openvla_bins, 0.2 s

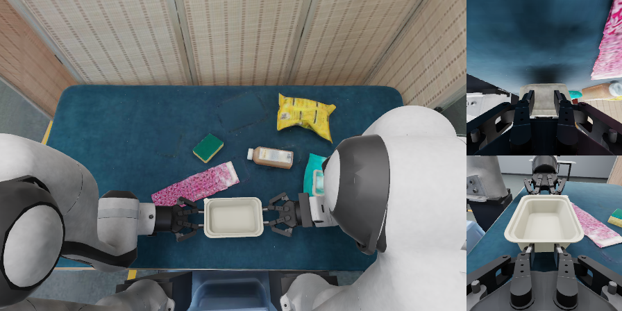R 96 193 796, -91 18 38, -4 -94 34, 30. L -95 201 792, 88 12 45, -5 -94 34, 30. Camera 867, -1 -38 -93

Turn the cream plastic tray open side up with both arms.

128 131 134 124 130 127 91 128 132 134 124 125 129 91
